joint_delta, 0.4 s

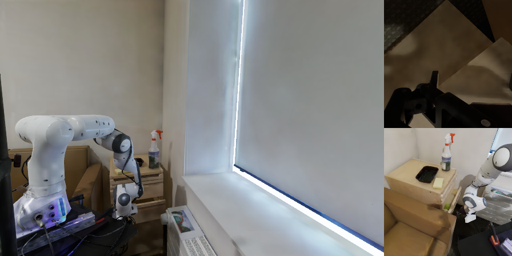R joints 0 91 11 -82 128 157 -139, 497 160 -303, 35 47 -81, -23 88 41, 89. Camera -369 -813 534, 88 46 -13, 46 -88 3

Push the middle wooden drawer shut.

R562525497576544511527499
